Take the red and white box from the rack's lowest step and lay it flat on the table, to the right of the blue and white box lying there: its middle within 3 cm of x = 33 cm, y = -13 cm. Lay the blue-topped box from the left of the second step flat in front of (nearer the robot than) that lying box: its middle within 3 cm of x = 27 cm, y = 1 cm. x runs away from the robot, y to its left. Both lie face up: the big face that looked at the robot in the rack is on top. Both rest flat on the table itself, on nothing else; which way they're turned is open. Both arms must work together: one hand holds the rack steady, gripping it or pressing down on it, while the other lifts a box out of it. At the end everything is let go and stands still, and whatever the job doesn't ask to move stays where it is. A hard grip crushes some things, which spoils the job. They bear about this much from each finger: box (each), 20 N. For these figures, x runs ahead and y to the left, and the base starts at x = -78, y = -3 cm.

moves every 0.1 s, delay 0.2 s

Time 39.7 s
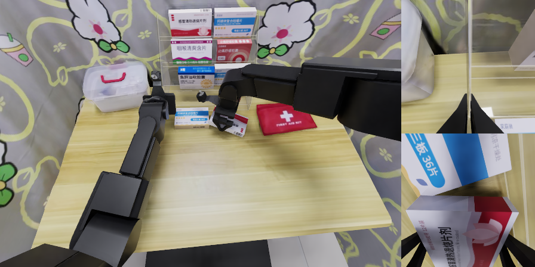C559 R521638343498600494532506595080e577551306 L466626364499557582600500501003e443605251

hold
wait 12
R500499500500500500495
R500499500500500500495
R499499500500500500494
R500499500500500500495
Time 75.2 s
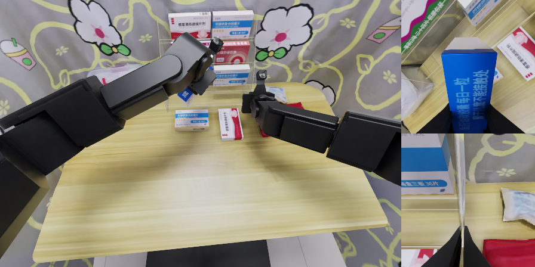C560 R546629367498557582600500503003e600569288 L494599347498591542578528444025e425564295

L501498493502497499500
L503502491500499499500e498486507
L503503491500498498500e498482509
L498497496
L497496500
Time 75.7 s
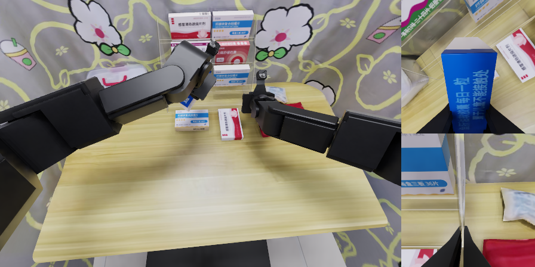C560 R546629367498557582600500503003e600569288 L495600344498590543583526450025e424562296

L498498500
L498499499
L498499499
L498499499
hold
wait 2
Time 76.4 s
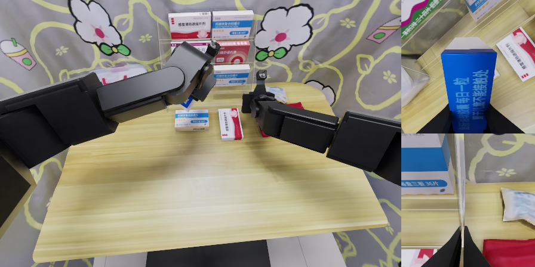C560 R546629367498557582600500503003e600569288 L494598344498589545583526451025e423559297

hold
R500500500500500500514 L500501499501497499500
R500500500500500500505 L500503497502495497500
R499499499500500500513 L502508491503491494500
R500499499500500500509 L504513486503488492500e505505500
R500495493500500500516 L507519480501487490500e508506500
R498490486500500500510 L506515482503488492500
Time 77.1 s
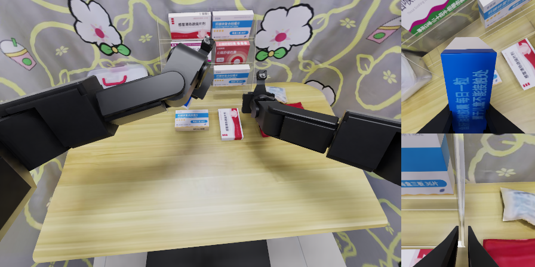C560 R546629367498557582600500503018e601569288 L493599344498586550592520468025e424561296

R495483476500498501506 L508510486505487490500
R498480469 L511517480502487489500e516519495
R498488476 L513513484500493493500e513509500
R493491478499497501500 L512510485501494495500
R497490477 L510510486504488490500
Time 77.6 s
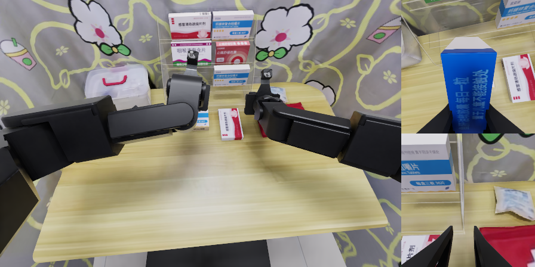C560 R546621359498557582600500502026e605567286 L492604338496582557599509493025e427567293

R496490480 L512517481503488488500
R498495487 L512522476501488487500
R499500492 L510517480502487486500
R499502495 L510513483503486485500
R501503496 L510518479502486484500
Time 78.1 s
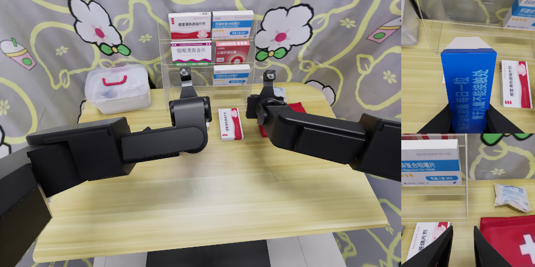C560 R545617353497557582600501503026e608566285 L493608333496576565598491517025e432579285

R502503496 L509520479501486484500
R502503496 L508518479501485484500
R501503496 L508514482502485484500e543547420
R500503497 L509515482501486482500e550539417
L505519482500484481500
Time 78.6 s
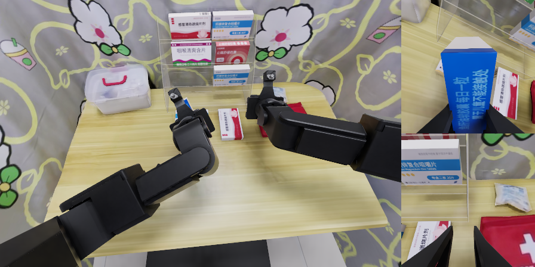C560 R545617352497558582600500503026e608566285 L494613328496568573587467536025e444600259

L500511491503485483500
L500508495503485482500
L501509494502485482500
L502511494502486483500
L500511495502486483500e525498470
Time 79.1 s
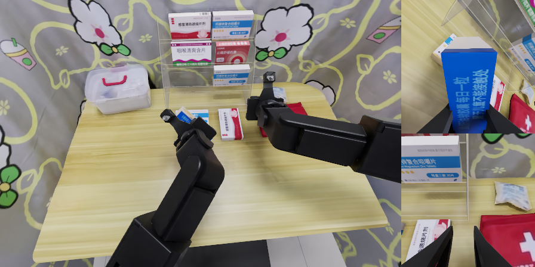C560 R545618352497558582600500503026e608566284 L496618325497563578563440550025e463610231

Re500503497 L500510494500492489500e507499487
Re500503497 L497504496499497498500e495501498
Re500502498 L498502497e491501502
R500498502e500500500 L498502498e489501504
R500497502 L502501500503496494500
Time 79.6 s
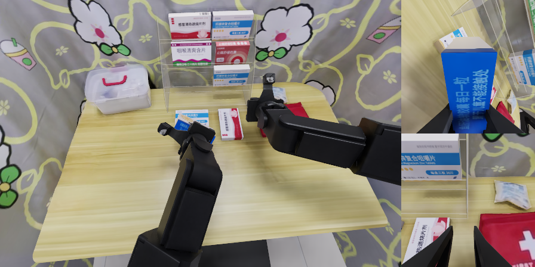C560 R545618352497558581600499504026e608567284 L495622323496562578546432557025e470610223

R500498502e500500500 L503499502504496494500e503500494
R500498501e500500500 L501508494497497496500e497500499
L500511494500495493500
Re499500500 L500508497501495493500e499500491
Re499500500 L497515491495496497500e495500496
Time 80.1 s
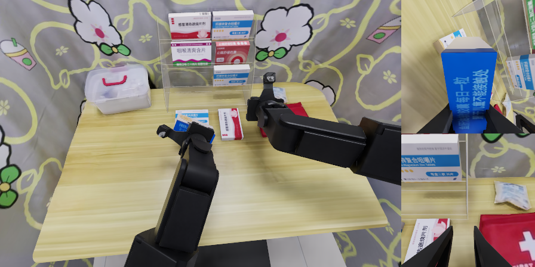C560 R545618352497558582600500503026e608567284 L496618326498555584538423551025e468610223

Re499500500 L500507495e489501502
L499510497501495494500
Re499500500 L502507498502496494500e498500493
L499520492498492490500e502499486
Re499500500 L500517493498495493500e497500490
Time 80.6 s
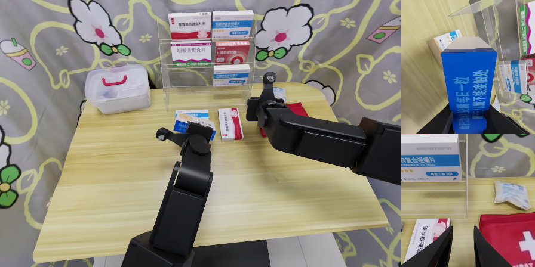C560 R545618352497558581600500503026e608567284 L496619326497553584527419552025e467611221

Re499500500 L495521490494497499500e492500495
L499519495499495493500
L498522497501493489500
L496535491497491488500
L501538490496493491500e493500491
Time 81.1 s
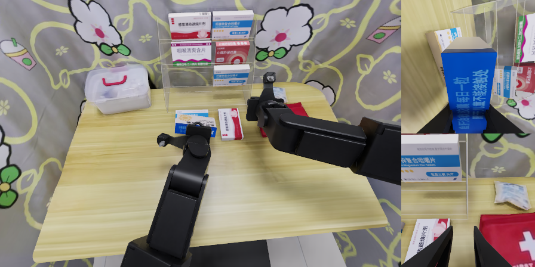C560 R545618352497558582600500503026e608567284 L495621328497547588510412547025e466610218

L503537492495495494500e484501500
L499530495496500501514
L500525496496501501500
L504515498497501500508
L502512497497500500500e483501510
